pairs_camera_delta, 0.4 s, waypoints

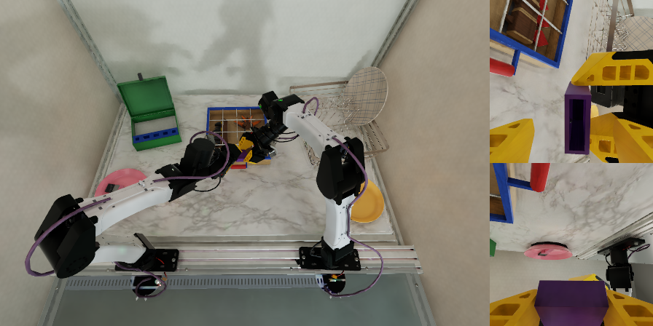R -1 -30 803, -68 58 45, 37 80 -47, 41. L -37 -18 781, 62 -27 74, 49 -61 -63, 54. Camera 854, 2 -51 -86

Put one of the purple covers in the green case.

R: position x=+0 y=+0 z=+0 rotation rx=+0.3 ry=-0.1 rz=+0.0 grip=-41 | L: position x=+24 y=-23 z=-11 rotation rx=+4.2 ry=+4.6 rz=-1.1 grip=+1
